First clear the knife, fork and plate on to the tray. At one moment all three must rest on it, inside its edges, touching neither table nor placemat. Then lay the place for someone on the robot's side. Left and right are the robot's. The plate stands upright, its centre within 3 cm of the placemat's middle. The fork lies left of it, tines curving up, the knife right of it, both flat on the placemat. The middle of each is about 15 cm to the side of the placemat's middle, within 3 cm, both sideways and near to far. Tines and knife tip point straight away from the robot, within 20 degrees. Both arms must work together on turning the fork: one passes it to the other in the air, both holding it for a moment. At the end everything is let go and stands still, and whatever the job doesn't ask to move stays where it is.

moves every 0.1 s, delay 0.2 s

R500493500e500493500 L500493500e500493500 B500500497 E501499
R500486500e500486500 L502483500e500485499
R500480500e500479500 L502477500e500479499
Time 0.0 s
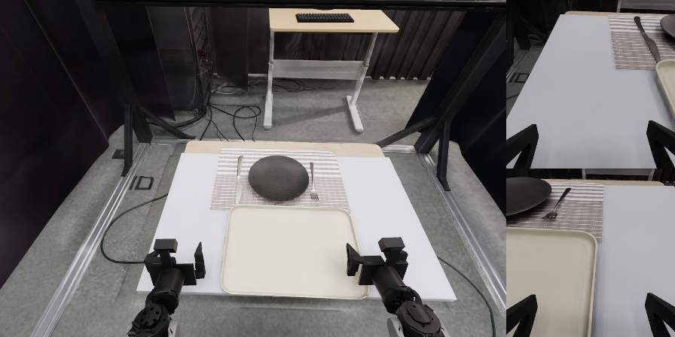C548 R575656327496537593600500504089e574642168 L454655325500536593600497501090e462642166 E500549

R500477500e500477500 L501475500e500477500
R500477499e500476499 L501475500e500477500
R500477499e500477499 L501475500e500477500
R500477500e500476500 L501475500e500477500
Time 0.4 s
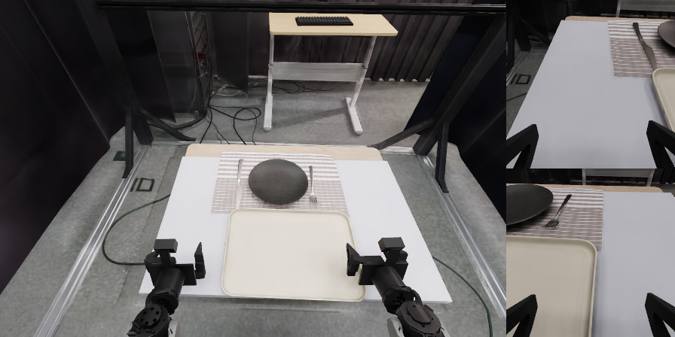C547 R574654328497537593600500504089e573641169 L454653327501536593600497500090e461641168 E500549

R500476500e500476500 L501475500e500476500
R500476500e500476500 L501475500e500476500
R499476500e500476500 L500475500e500477500
R500477500e500477500 L500475500e500477500
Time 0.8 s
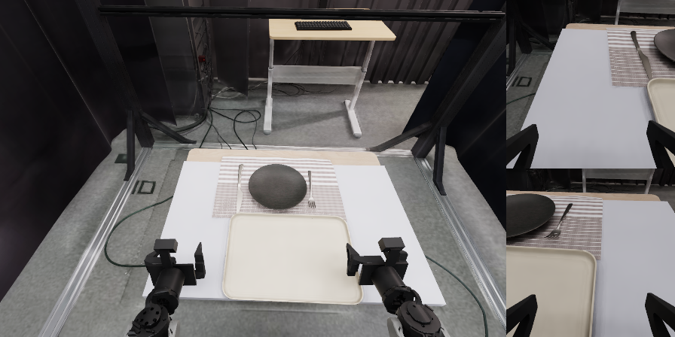C548 R573656318497537593600500504089e572643159 L453656318501536593600497500090e460643158 E500549

R500477500e500477500 L501476500e500477500
R500477500e500476500 L501476500e500477500
R500477500e500476500 L500475501e500476500
R500477500e500476500 L500475501e500476500
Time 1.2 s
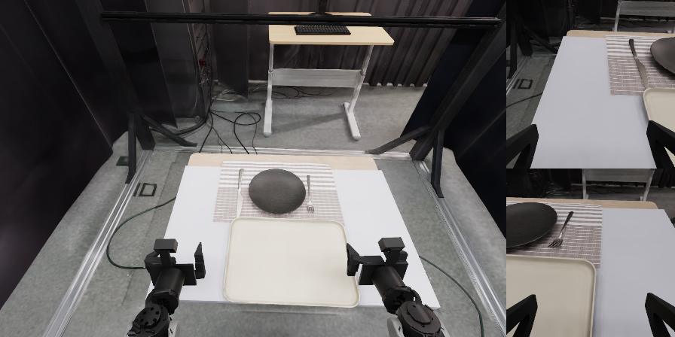C548 R573656324498537593600500502089e569642165 L453655325502536593600497499090e457642166 E500549

R500476500e500476500 L501475500e500476500
R500476499e500477500 L501476500e500477500
R500476499e499477499 L500476500e500477500
R499477500e499477500 L500476500e500477500
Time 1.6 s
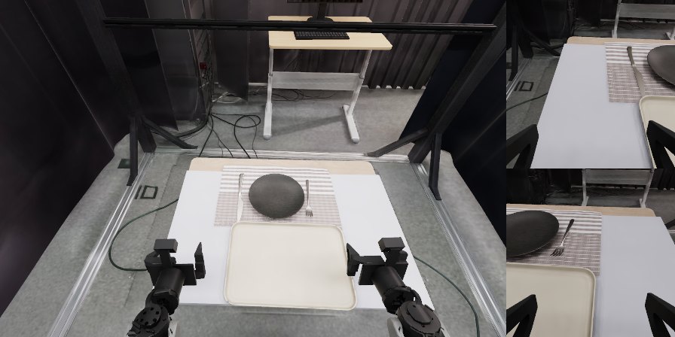C548 R575656327497537593600500503089e572643168 L455655326501536593600497500090e461643167 E500549

R499477500e500476500 L500476500e500476500
R500477500e500476500 L501476500e500476500
R500477500e500476500 L501475500e501476500
R500476500e500477500 L500475500e501477500
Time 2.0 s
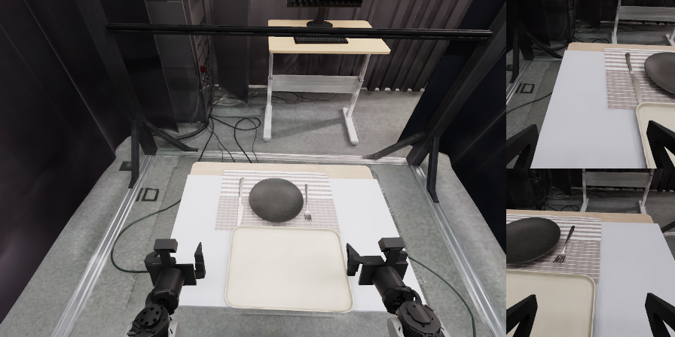C548 R582657326497537593600500503089e579644167 L462656326501536593600497500090e468644167 E500549

R500476500e500477500 L500476500e500477500
R500477500e500476500 L501476500e500477500
R500477500e500476500 L501476500e500476500
R500476499e500476500 L500476500e500476500
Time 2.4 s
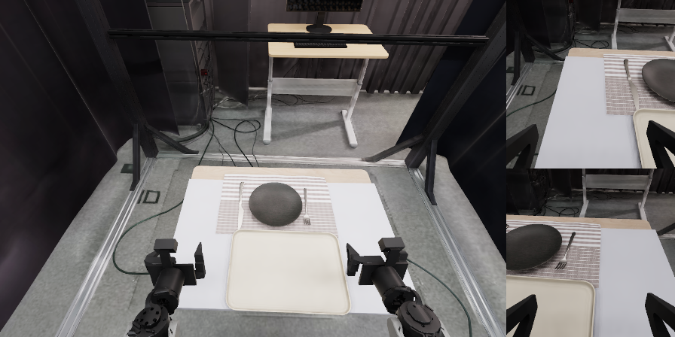C547 R575659326497537593600500504089e573646167 L455659325501536593600497500090e461646166 E500549

R500476499e500476500 L500476500e500477500
R500477500e500477500 L501475500e500477500
R500477500e500477500 L501475500e500477500
R500483500e500483500 L500483501e500483500
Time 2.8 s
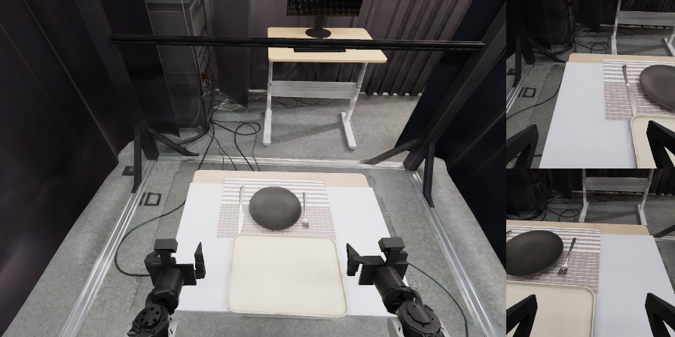C547 R575655324496537593600500504089e574642165 L455654323501536593600497500090e463642164 E500549

R500490500e500490500 L500489500e500490500
R500496500e500495500 L500495500e500495500
Re500497500 L500497500e500497500
Re500497500 L500497500e500498500
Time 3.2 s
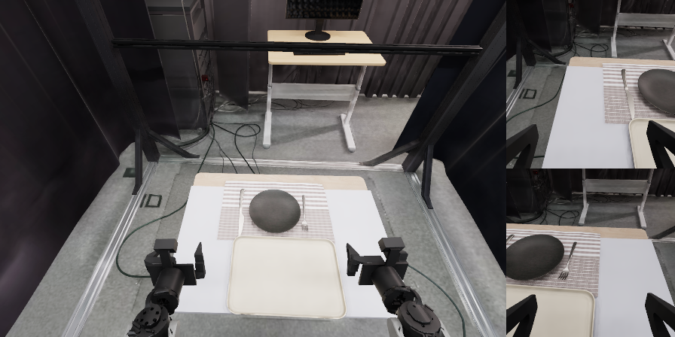C548 R572653324496537593600500504089e571640165 L452652323501536593600497500090e459640164 E500549

L500497500
L501497500
L501497500
L500498500
L500498500
hold
R500498500
hold
L500498500
hold
R500498500
R500498500 L500498501
R500498500 L500498500
R500498500 B505499500
R499498500 B510499500
R500498500 L500498500 B514498500
L500498501 B518497500
L500498500 B519496500
B519496499
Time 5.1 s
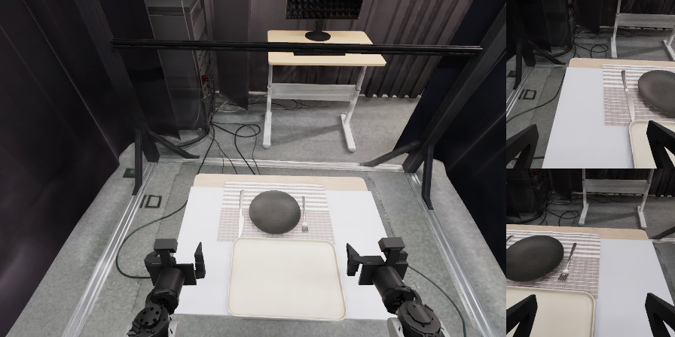C548 R577659324495537593600500505089e577646165 L457658322500536593600497501090e466646163 E500549

B519496499
B519496500
L500498501 B519496500
R500498500 B519496500
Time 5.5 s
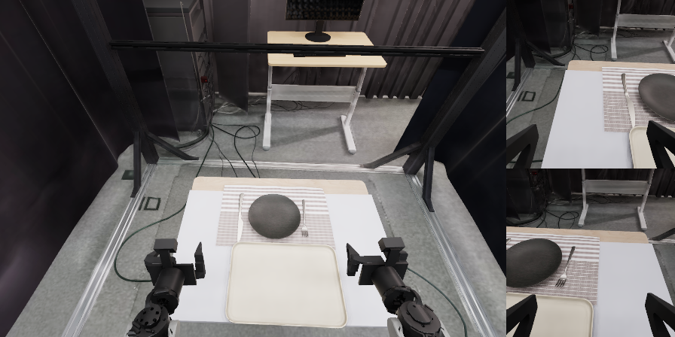C547 R575658327496537593600500504089e575645168 L455657325500536593600497501090e463645166 E500549

B519496500
R500498500 B519496500
B519496500
B519496500
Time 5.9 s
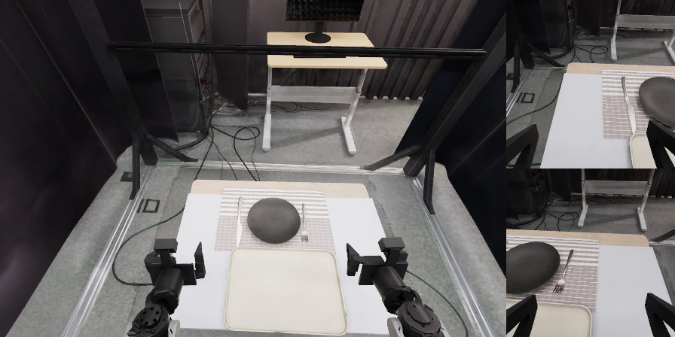C547 R575656327496537593600500504089e574643169 L455655326500536593600497501090e462643167 E500549

B519496500
B519496500
B520496500
L500498500 B520496500
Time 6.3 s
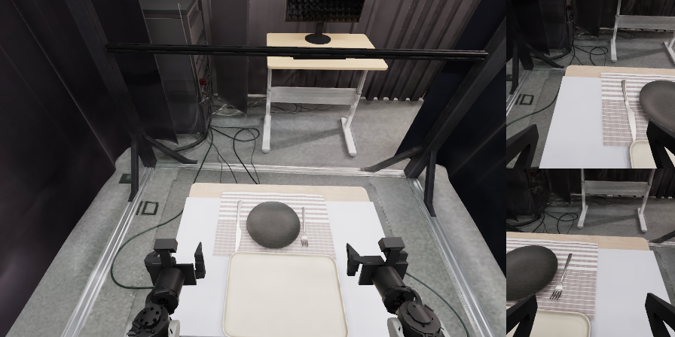C547 R577660330496537593600500504089e576646171 L457659329501536593600497500090e464646170 E500549

B520496500
R500498500 B519496500
R500498500 L500498500 B514497500
L499498500 B509498500
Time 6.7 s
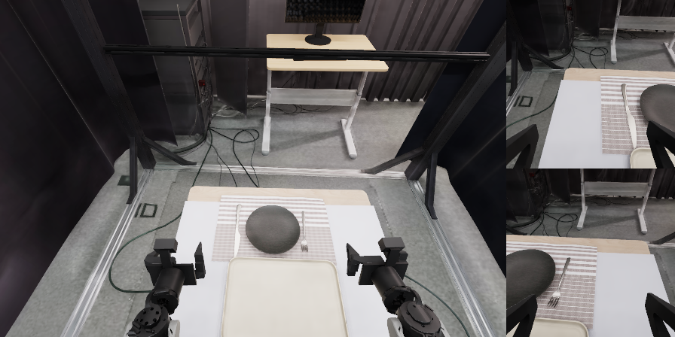C547 R572653328496537593600500504089e571640169 L452652327500536593600497501090e460640167 E500549

R500498500 L500498500 B505499500
L500498500
L500498500
hold
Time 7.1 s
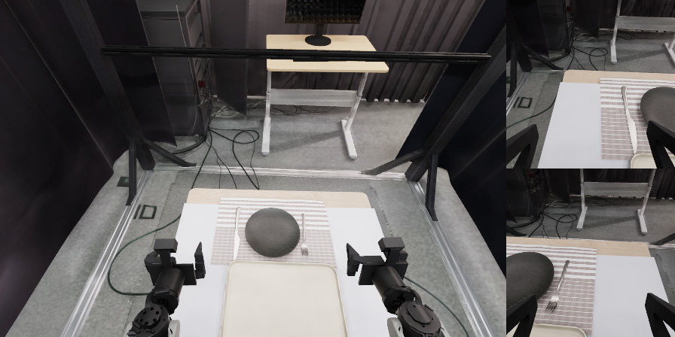C548 R574657326497537593600500503089e572644167 L454656326501536593600497500090e460644166 E500551

R500498500 E500576
R500498500 E500576
E500536
R499498500
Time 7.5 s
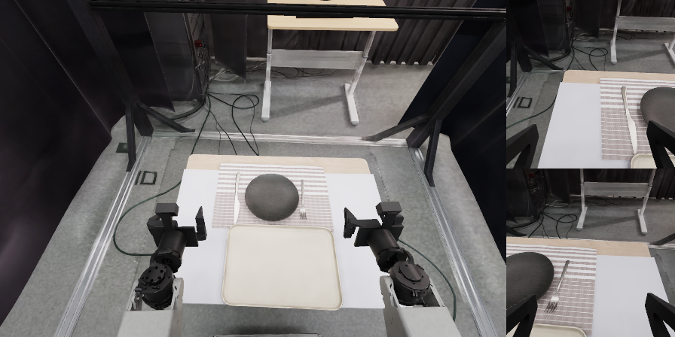C555 R569650327497537593600500504089e567637168 L448649327501536593600497500090e455637167 E500558

L500498500
R500498500 L503505506498500500460
R500498500 L506511511496500500460
L515524526493501500460
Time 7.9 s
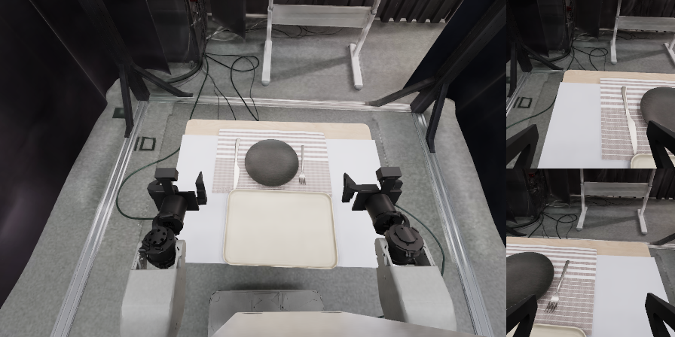C562 R568648328496537593600500504089e567635169 L449648327501536593600497500076e456636170 E500564

L520533536490501501477
L524539544488501501492e502516554
L525538547489501501500e502514558
L525540548488501501500
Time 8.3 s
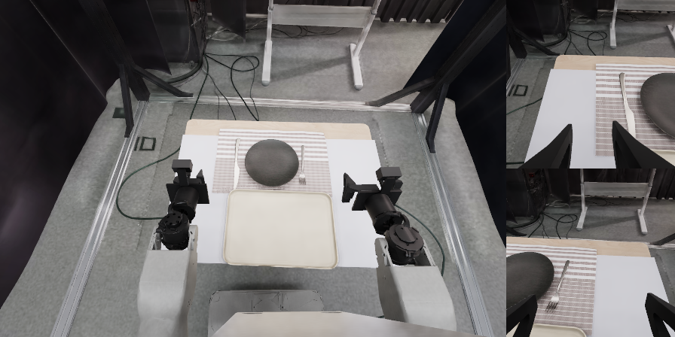C562 R568648328496537593600500504089e567635169 L456662338501549587600499499032e457640182 E500564

L524542547487501501500
L525541548487500500500
L529542549487501500500
L528540548488501501500e507498566
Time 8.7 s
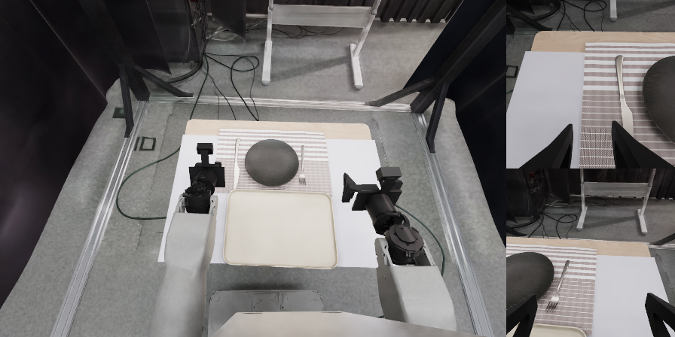C562 R568648328496537593600500504089e567635169 L464680354502564577600499498032e460644204 E500564

L526540547488501501500e504495567
R500498500 L520530538490501500500e502493555
L511521530492500501500e502493543
R500498500 L505506517497500501500
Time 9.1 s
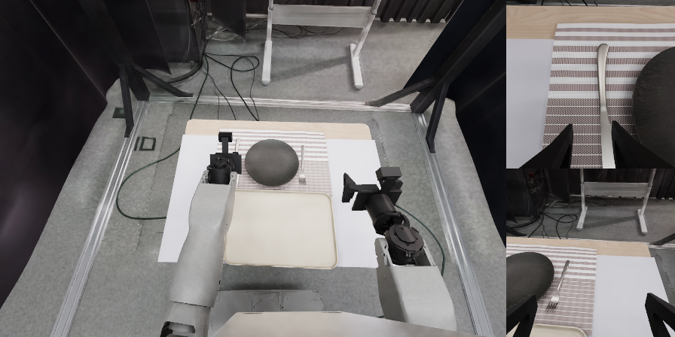C562 R569648328496537593600500504089e567635169 L475696369503575566600499497032e463644223 E500564

L502499506
R500498501 L502499499
L501501497
R500498500 L501500498
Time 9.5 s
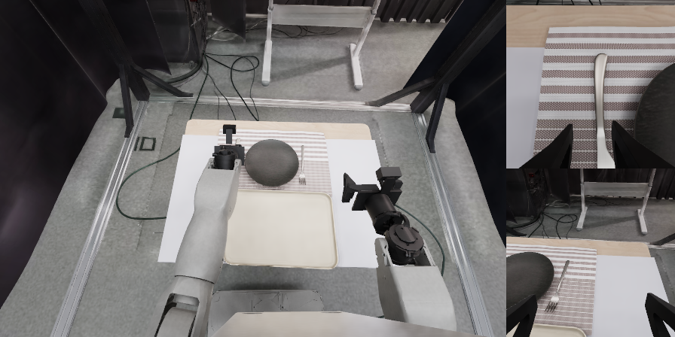C562 R568648328496537593600500504089e567635169 L475697374502576565600500497032e463643232 E500564

hold
hold
hold
R500498500
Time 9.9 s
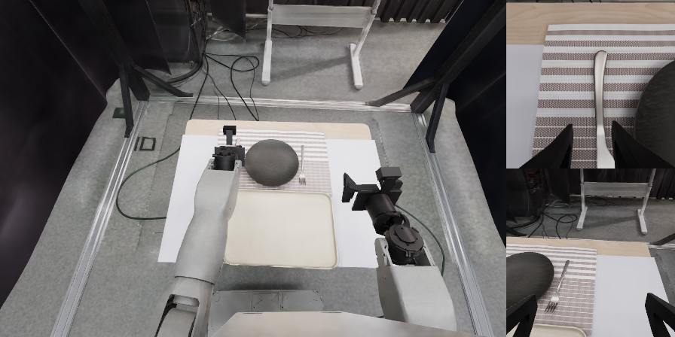C562 R569648328496537593600500504089e567635169 L475697374502576564600500497032e463643232 E500564

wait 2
R500498500
R500498500
hold
R500498500 L500501504
L501504508
R500498500 L503510517500502500500
R500498500 L504510528e492492531
L504509534e492489538
L498510535501501501500
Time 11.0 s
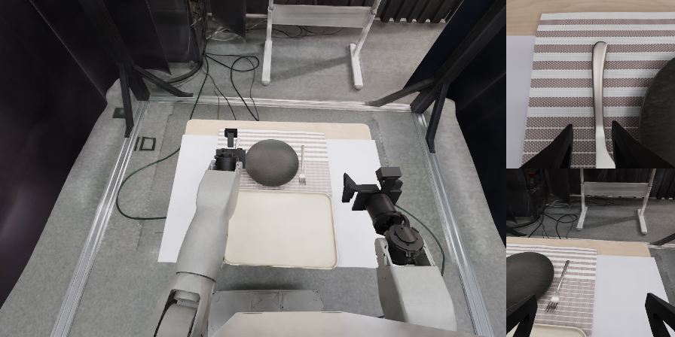C562 R568648328496537593600500504089e567635169 L478704376504578563600499495032e463642237 E500564

L497511529
L498511522500501500500
L501509512
L501509506
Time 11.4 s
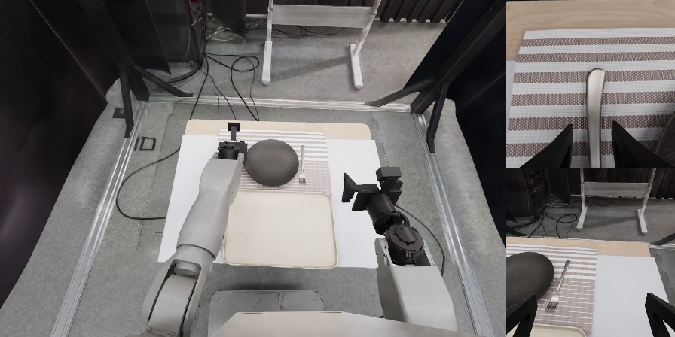C562 R569648328496537593600500504089e567635169 L477710387504577563600499495032e461639248 E500564

L500505503
L500503501
L500501500500501500468e494498503
L501501500500501500468e494498502
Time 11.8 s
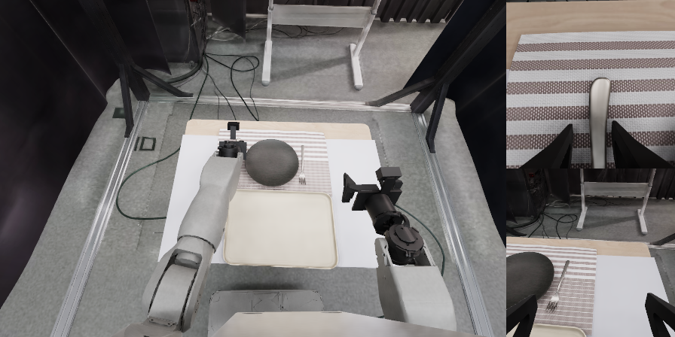C562 R569648328496537593600500504089e567635169 L477712389504576564600500494032e461638251 E500564

L501500500499501500482
R500498500 L498499500500500500486
L498500500500500500486
L499500500499500500486
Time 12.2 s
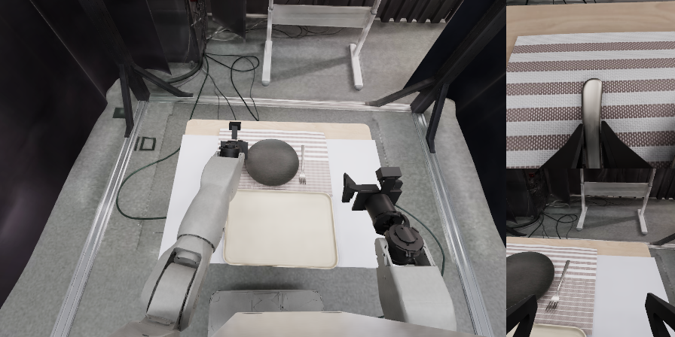C562 R569648328496537593600500504089e567635169 L478712389505576565600500493015e460638252 E500564

L499493500
L498488500
L499475499
L500463500502501500490
L508463490502506499490
L513469478502510499490
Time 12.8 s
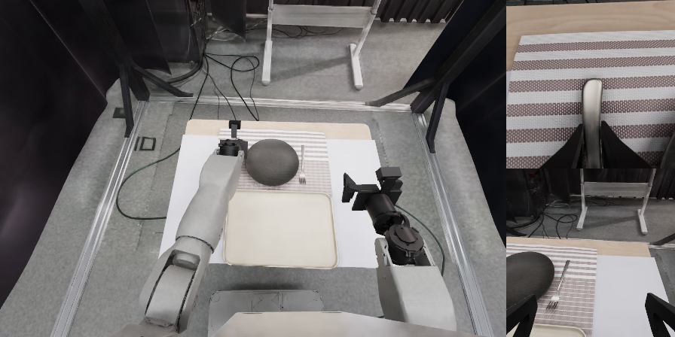C562 R569648328496537593600500504089e567635169 L479706388505578563600500492015e458639249 E500564

R501498500 L519484458501516500490e464508464
L525493444501520500490e456507459
L524496439501523500490
L520495441502522501490
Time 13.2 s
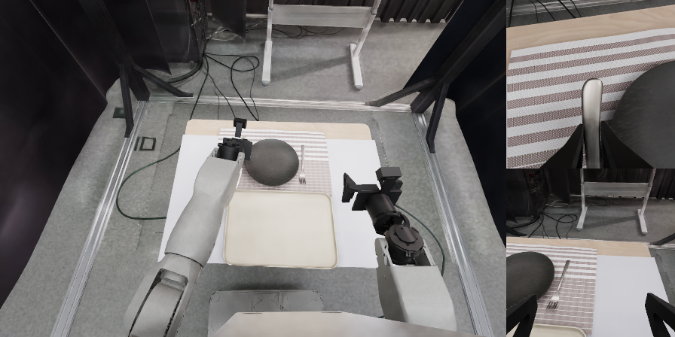C562 R569648328496537593600500504089e567635169 L489698375520576562596498472015e449641238 E500564

L519493445502521501490
L523489446502521500490
L527488447502522500490
L528490447503522500490
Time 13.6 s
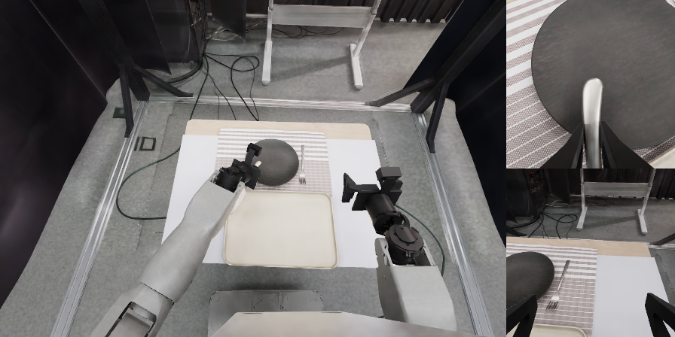C562 R569648328496537593600500504089e567635169 L499698351538576552582498444015e432641226 E500564

L530494449502522500490
L533497450501523500490
R500498500 L536498453501523501490
L538496456502523500490
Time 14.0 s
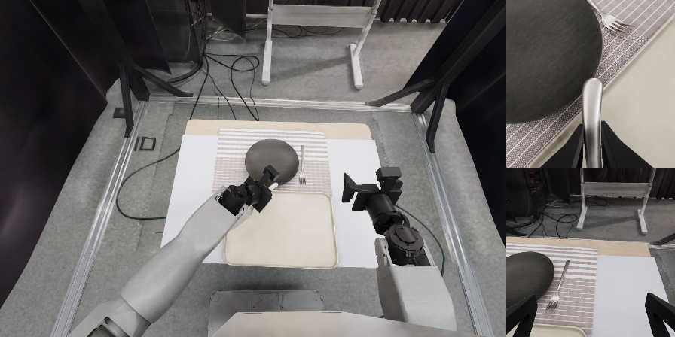C562 R569648328496537593600500504089e567635169 L511699328552577538560498420015e420639222 E500564

L539492461503523500490
L540492461502523500490
L541494460502523499490
L540495459502522499490
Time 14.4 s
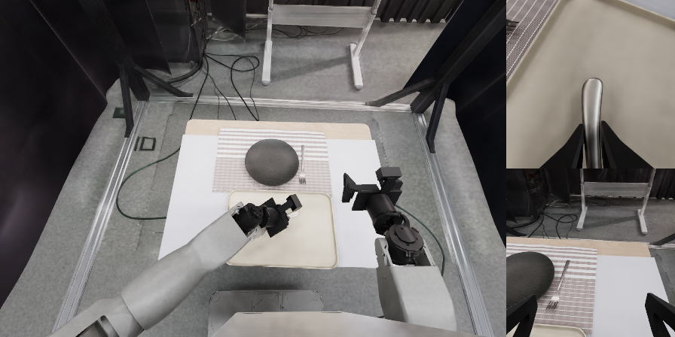C562 R569648328496537593600500504089e567635169 L528701307561577518531498405015e416637225 E500564

L539496461502521500490
L539495463501521500490
L533492475501516498490
L524491487502510498490
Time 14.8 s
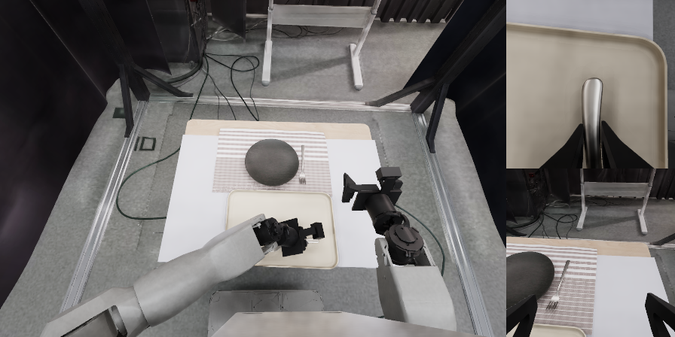C562 R569648328496537593600500504089e567635169 L541703288562578498500498400015e418636231 E500564

L512493498502504499490
L505494502
L503494503
L502494501
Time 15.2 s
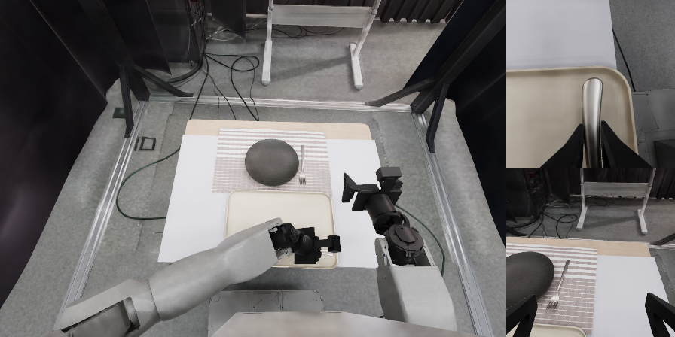C562 R569648328496537593600500504089e567635169 L548702285563577494492499400015e421637235 E500564

L503494501
L502496502
L502496501
L500497501
L500498500
L500498500
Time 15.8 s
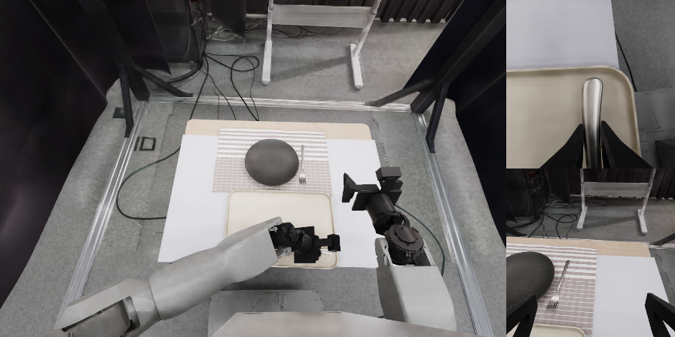C562 R569648328496537593600500504089e567635169 L548701285563577494491499400015e421637235 E500564

L500498500
hold
L501498500
R499498500
L500498500
L499498500
hold
L500498500
L501502500
L502507499
L501515499
L502520498
L503519498500501500490
L503515498
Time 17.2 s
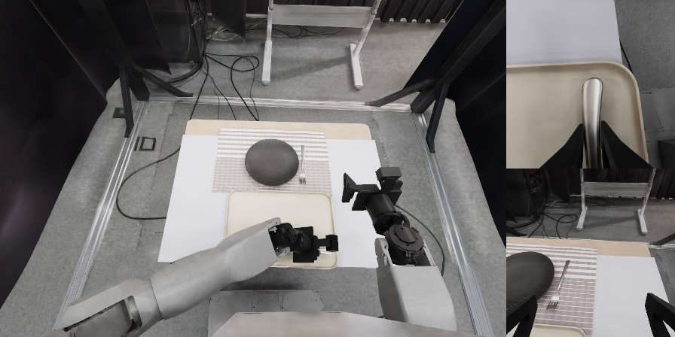C562 R569648328496537593600500504089e567635169 L547706286563577494491500400015e422637235 E500564

L502509498
L502505499
L501502499500500500516
R500498501 L502499499500500500516
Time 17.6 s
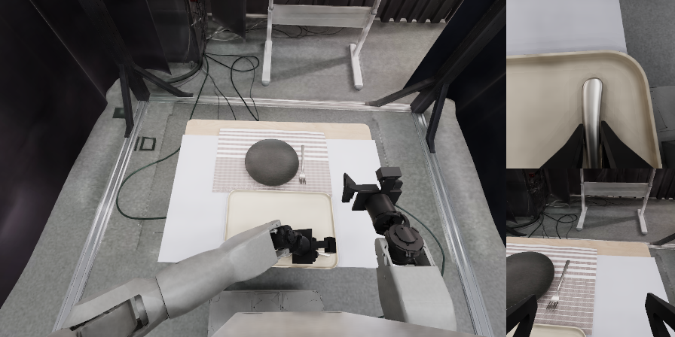C562 R569648328496537593600500504089e567635169 L548711286563577494490500400015e424638235 E500564

L501499499500500500514
hold
hold
L500500498
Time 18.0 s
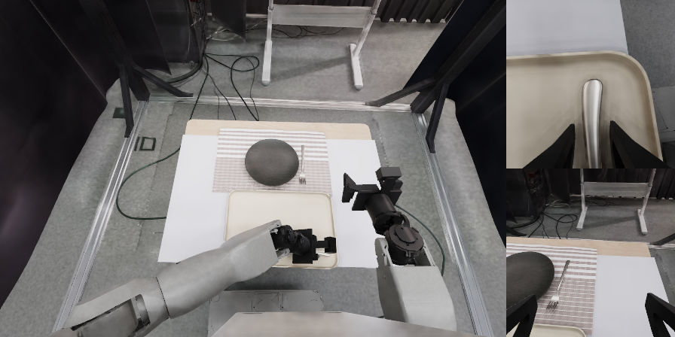C562 R569648328496537593600500504089e567635169 L548711286563577494490500400029e424638235 E500564

hold
L498493499
L497486500
L493473501
L488464502
L477467512504502500500
L469473521509503500500
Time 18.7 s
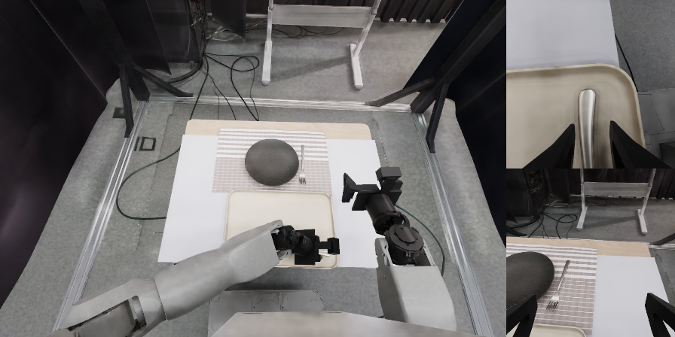C562 R569648328496537593600500504089e567635169 L548703284564577493489500401029e420636236 E500564

L459483535514505501500
L451491543517506501500
L449494547519507501500
L448495547519507501500
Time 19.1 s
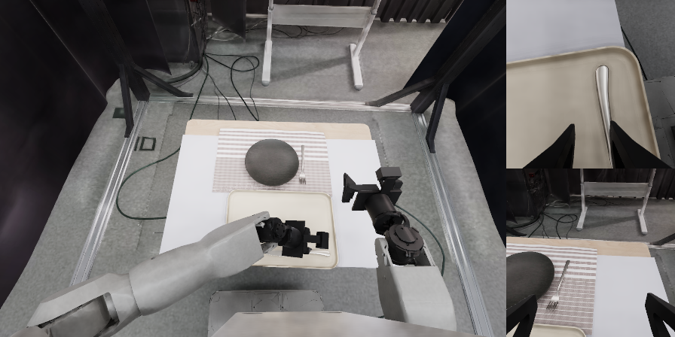C562 R569648328496537593600500504089e567635169 L535696294564577501482516403029e409631239 E500564

L449494545518508501500
L449495545518508501500e473479504
L448496547518507501500e475480502
L448497545518506501500
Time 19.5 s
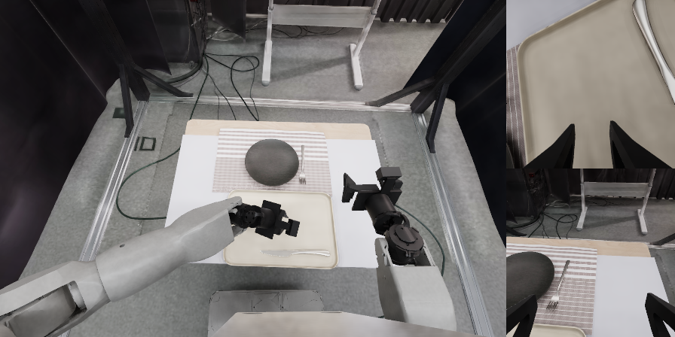C562 R569648328496537593600500504089e567635169 L517694311565575513470541414029e397622242 E500564

L448498542518507501500
L448496544518507501500
L448496545518507502500
L450495545518507502500
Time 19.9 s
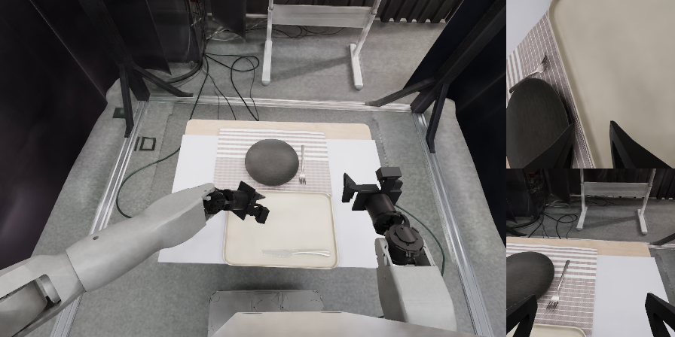C562 R569648328496537593600500504089e567635169 L498693328567569525463562431029e390616244 E500564

L462501542518507501500
L472507541518508501500
L489516536517507501500
L507521530516508500500e528516514
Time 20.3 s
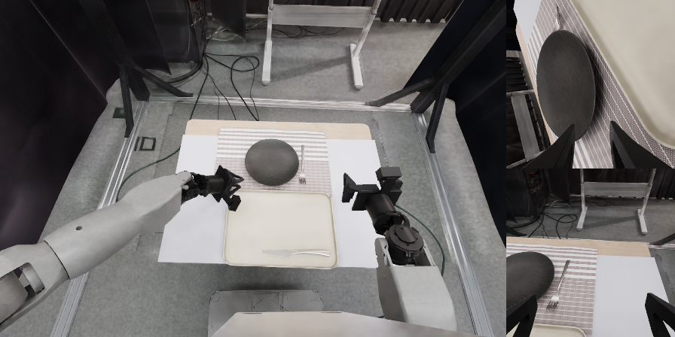C562 R569648328496537593600500504089e567635169 L481694345569563536455576454029e388613247 E500564

L515518520512506499500e527516511
L515512512507504499500
L506504507503501499500
L499501503
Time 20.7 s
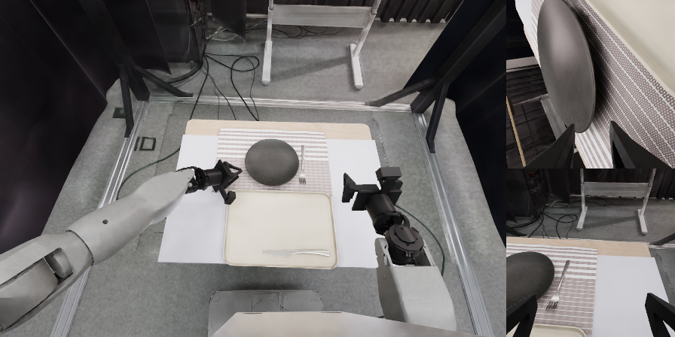C562 R569648328496537593600500504089e567635169 L486701354573555540452584473029e394617251 E500564

L496498503
L497496503
L497496502
L498497502
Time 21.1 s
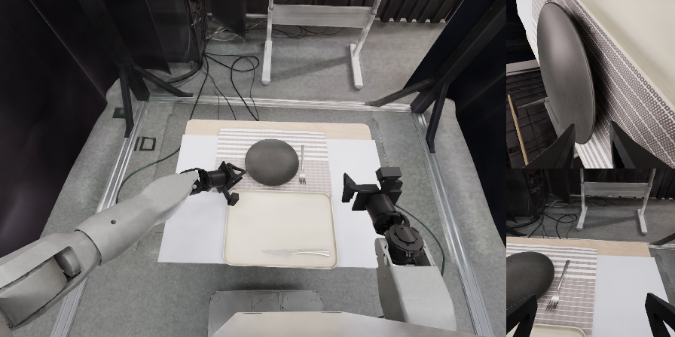C562 R569648328496537593600500504089e567635169 L486703353573555540452583474029e396618252 E500564

L499497501
L500497501
L500498501
L500498501
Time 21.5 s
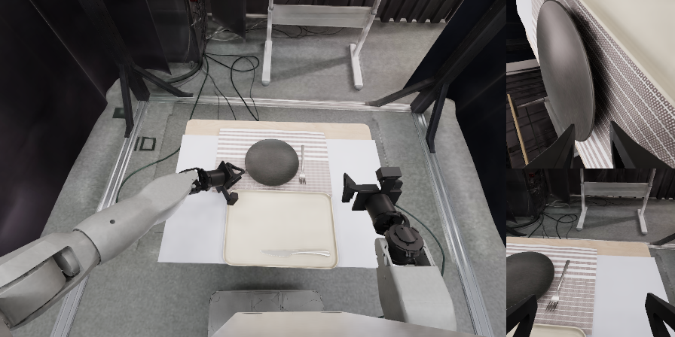C562 R569648328496537593600500504089e567635169 L485703354573555540452583474029e397618252 E500564

L500498500
L500498500
L500498500
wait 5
L503501501
L505504502
L511509505
L519510507
L524508508
L524505507
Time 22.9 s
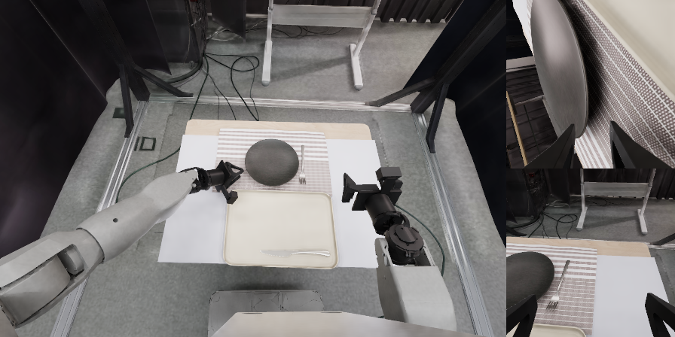C562 R568648328496537593600500504089e567635169 L486706357572555541452583473029e399619254 E500564

L520503507501501500495
Re506498499 L516502507501501500495
Re507498499 L511501505
L508501503
